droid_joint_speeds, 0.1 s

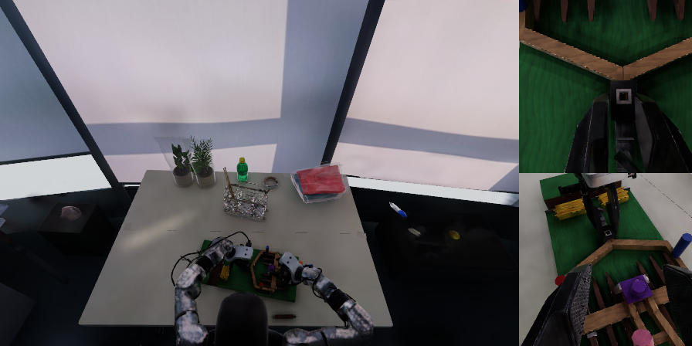R joints -44 -87 54 -21 73 12 25, 287 -98 139, 44 75 -50, 86 -51 0, 50. L joints -71 32 -66 39 -23 11 -68, 328 13 48, -9 -59 -80, -99 16 -1, 18. Camera -104 -17 1073, 69 -1 -73, 2 -100 3

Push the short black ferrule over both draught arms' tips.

[0.00, 0.00, 0.00, 0.00, 0.00, 0.00, 0.00, 0.37, -0.05, -0.04, 0.00, 0.13, 0.01, -0.07, -0.07, 1.00]
